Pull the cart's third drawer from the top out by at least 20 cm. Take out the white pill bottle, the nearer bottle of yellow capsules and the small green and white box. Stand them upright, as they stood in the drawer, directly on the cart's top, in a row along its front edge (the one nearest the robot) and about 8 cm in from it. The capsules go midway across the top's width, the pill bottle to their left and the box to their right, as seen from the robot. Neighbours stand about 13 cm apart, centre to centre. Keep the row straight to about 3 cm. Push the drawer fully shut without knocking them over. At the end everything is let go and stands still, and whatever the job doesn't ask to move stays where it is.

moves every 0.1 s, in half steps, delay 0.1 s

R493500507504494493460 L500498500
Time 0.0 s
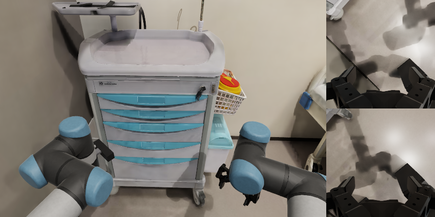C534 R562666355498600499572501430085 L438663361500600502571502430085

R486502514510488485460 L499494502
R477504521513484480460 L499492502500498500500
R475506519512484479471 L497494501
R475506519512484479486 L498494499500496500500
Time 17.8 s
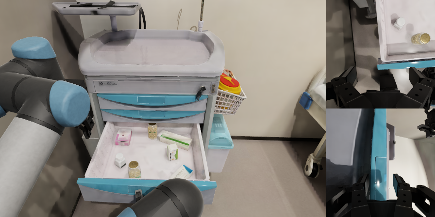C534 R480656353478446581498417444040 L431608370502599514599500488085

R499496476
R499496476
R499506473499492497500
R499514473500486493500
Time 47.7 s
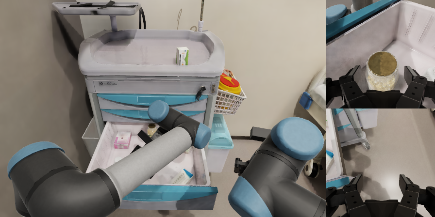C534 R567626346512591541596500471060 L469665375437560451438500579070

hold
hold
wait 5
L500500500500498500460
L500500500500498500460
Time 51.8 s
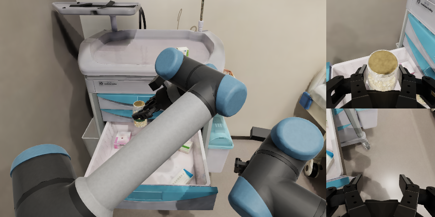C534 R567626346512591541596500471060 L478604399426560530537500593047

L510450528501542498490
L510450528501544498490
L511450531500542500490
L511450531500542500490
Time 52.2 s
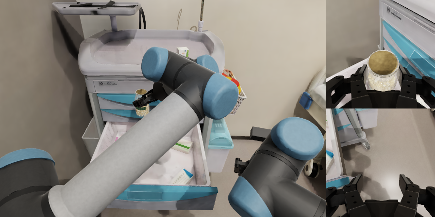C534 R567626346512591541596500471060 L480595405437560549561500579047

L512450529500542500490
L510450528500542500490
L510450528500542500490
L507450529500542500490
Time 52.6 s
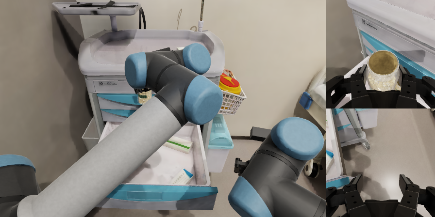C534 R567626346512591541596500471060 L483586411452560563580500560047

L507450529500542500490
L508446532500542500490
L510442535500540500490
L508430546500534500490
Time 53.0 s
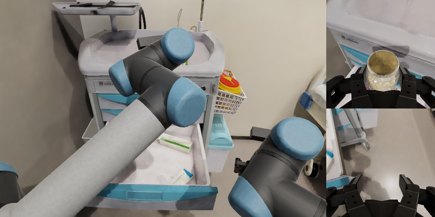C534 R567626346512591541596500471060 L485577417470560574593500537047

L505420554500526500490
L501428549500514500490
L501444539
L501472520
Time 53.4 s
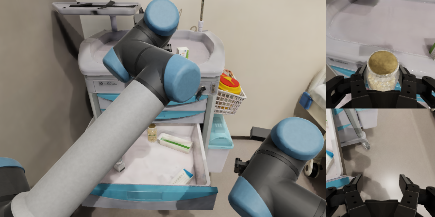C534 R567626346512591541596500471060 L486563426482560578597500523047

L500488507
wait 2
L499502509
L499502519
L501504527
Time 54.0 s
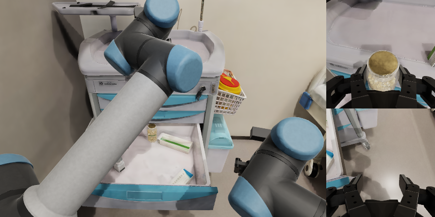C534 R567626346512591541596500471060 L486561428482560578597500523047

L500504529
L502504530
L502502530
L502502530
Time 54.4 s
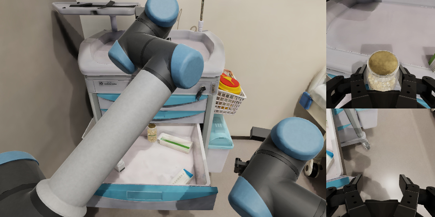C534 R567626346512591541596500471060 L486562433482560578597500523047

L500504529
L499504531
L502502530
L501502532
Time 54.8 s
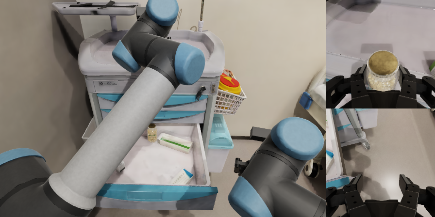C534 R567626346512591541596500471060 L486562439482560578597500523047

L502504530
L502504530
L502502530
L502502530
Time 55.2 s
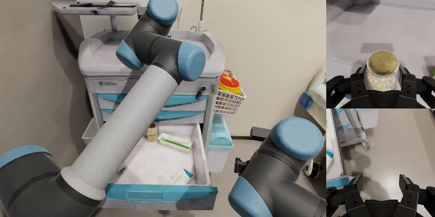C534 R567626346512591541596500471060 L487563444482560578597500523047

L500504529
L501502520
L499502519
L499502519
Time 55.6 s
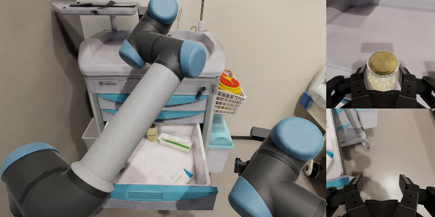C534 R567626346512591541596500471060 L487564449482560578597500523047

L501504520
L501502517
L501502517
L501504517
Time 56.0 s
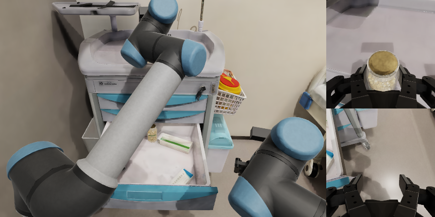C534 R567626346512591541596500471060 L487564452482560578597500523047

L500504514
L499504512
L501504510
L501506510
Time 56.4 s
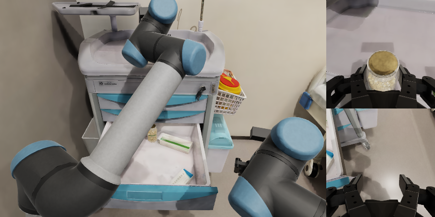C534 R567626346512591541596500471060 L487565454482560578597500523047

L502506508
L500506507
L500508507
L500506507
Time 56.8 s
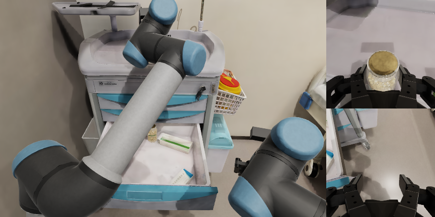C534 R567626346512591541596500471060 L487565455482560578597500523047

L501508506
L502508504
L501508503
L499504502
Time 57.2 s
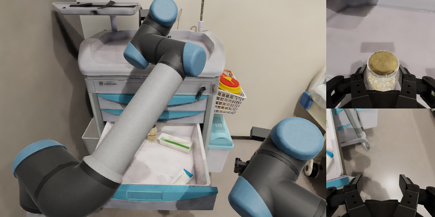C534 R567626346512591541596500471060 L487567456482560578597500523047

L498504503
L498504503
L499504502
L501506503
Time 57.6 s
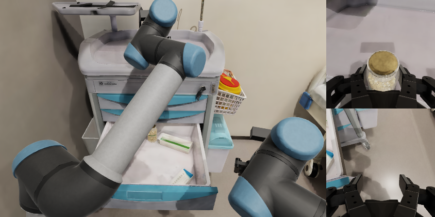C534 R567626346512591541596500471060 L487567457482560578597500523047

L499506502
L499504502
L499506502
hold
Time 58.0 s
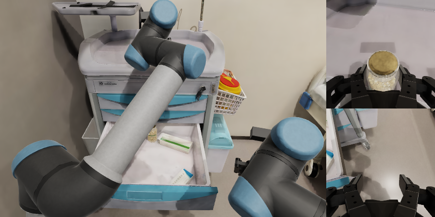C534 R567626346512591541596500471060 L487568457482560578597500523047

hold
hold
hold
L498498499500500500523
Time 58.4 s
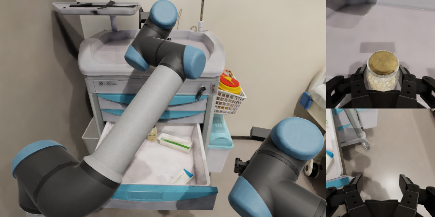C534 R567626346512591541596500471060 L487569457482560578597500523047

L498498499500500500523
L499498497500500500523
L501498498500500500516
L501496496
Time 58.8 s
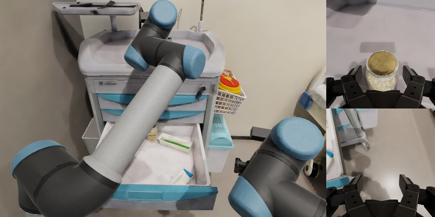C534 R567626346512591541596500471060 L487569457482560578597500523068

L502494494
L505492489
L507486483
L511464454
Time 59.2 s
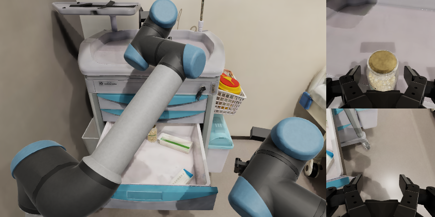C534 R567626346512591541596500471060 L487568456482561577597500523070

L515444431
L514434413
L508436412
L505438410
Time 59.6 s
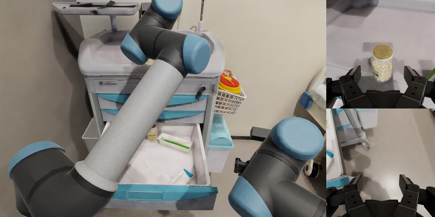C534 R567626346512591541596500471060 L489559444481561577597501523070

L505436410
L504458443
L502480475
hold
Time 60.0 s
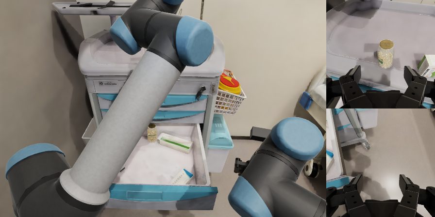C534 R567626346512591541596500471060 L490550431482561577597501523070

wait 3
L501502498
L501516498499496497500
L502536497497492498500
L502556494495488497500
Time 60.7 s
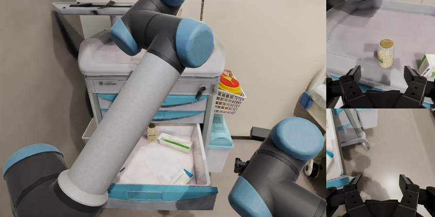C534 R567626346512591541596500471060 L490552431481561577597500524070

L502576489493486496500
L499594483492484494500
L497614479492480494500
L490626472492478494500
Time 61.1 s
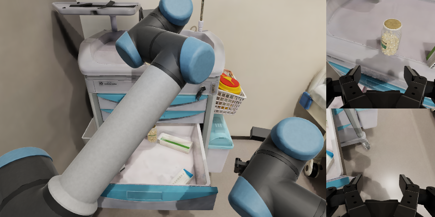C534 R567626346512591541596500471060 L490566429476565572594498533070

L483640465492474494500
L473650458491474496500
L466658451492472497500
L456664444494472498500
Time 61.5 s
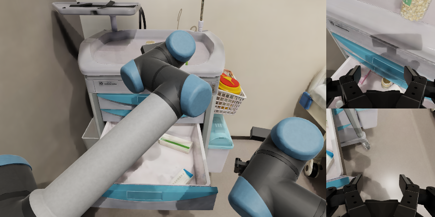C534 R567626346512591541596500471060 L486592422466569564588498548070

L448666437497470498500
L441664434498470499500
L436658431499472502500
L433650431501474503500
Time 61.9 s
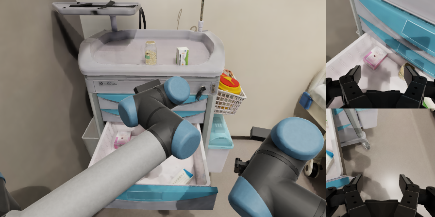C534 R567626346512591541596500471060 L476623411456571555577499564070

L432640433501476503500
L434624437502478504500
L439606443502482504500
L448586451502486504500
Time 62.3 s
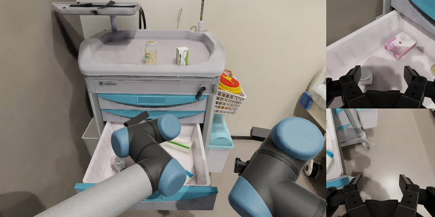C534 R567626346512591541596500471060 L464647399446569548567500575070

L459564463502490501500
L476540479502494501500
L489518491
L499506497
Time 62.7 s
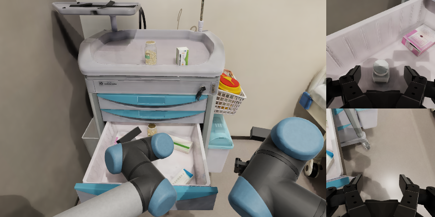C534 R567626346512591541596500471060 L457658393443568545562500578070

hold
hold
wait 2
L496510502500500500488
L492518504500500500488
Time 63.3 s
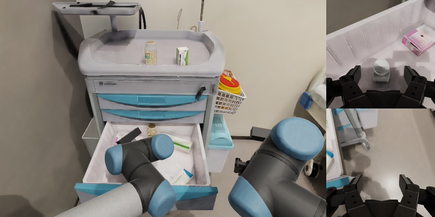C534 R567626346512591541596500471060 L457658393443568546562500579069

L489526505500500500489
L489526505
L492518504
L493516507
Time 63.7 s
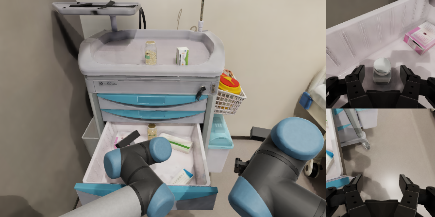C534 R567626346512591541596500471060 L456662393443568546562499578058

L493516507
L491518506
L492516504
L492516504
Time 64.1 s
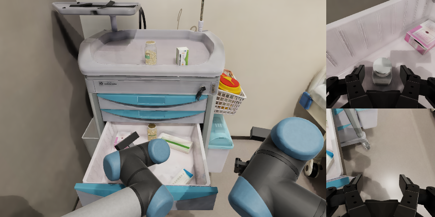C534 R567626346512591541596500471060 L455664394443568546562499578058

L493516507
L494514506
L494514506
L493512503
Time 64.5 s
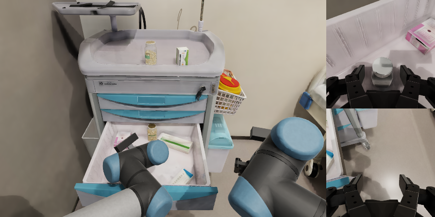C534 R567626346512591541596500471060 L454667395443568546562499578058

L492512504
L495510504
L495510504
L495508504
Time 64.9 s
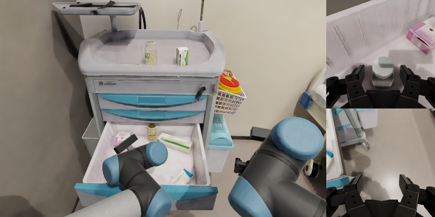C534 R567626346512591541596500471060 L453668395443568546562499578058

L495508504
L495508504
L496508502
L496506502
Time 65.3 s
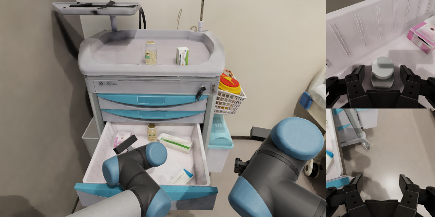C534 R567626346512591541596500471060 L453669396443568546562499578058

L496506502
L495508504
L495508504
L497508505
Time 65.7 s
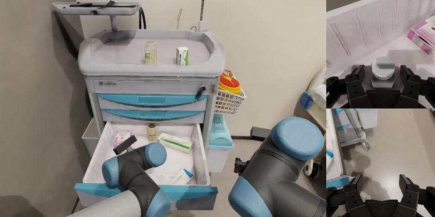C534 R567626346512591541596500471060 L452670396443568546562499578058

L496506502
L496508502
L496508502
L496506502
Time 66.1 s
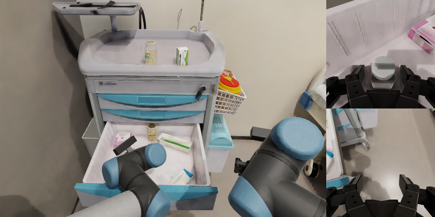C534 R567626346512591541596500471060 L452671396443568546562499578058

L496504502
hold
hold
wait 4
L500500500499500502460
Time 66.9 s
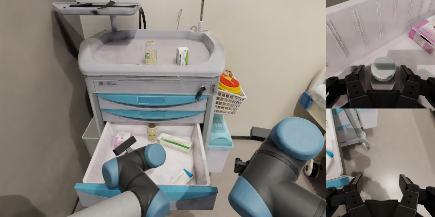C534 R567626346512591541596500471060 L451672397443568546562500578058

L500500500499500502460
L500500500500500500460
L502498501501500498460
L502498501500500500466
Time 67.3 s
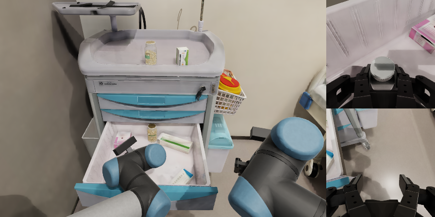C534 R567626346512591541596500471060 L451672397442568545562500578034

L500498500500500500466
L500498500500500500466
hold
hold
